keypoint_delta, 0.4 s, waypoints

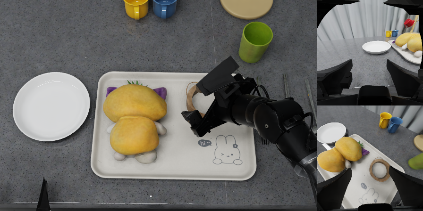R 105 730 349, -45 74 50, 74 -1 68, 99. L -289 797 178, -1 19 98, 99 13 -2, 100. Camera 849, 1 91 42, 100 -1 0

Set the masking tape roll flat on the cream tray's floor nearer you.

done
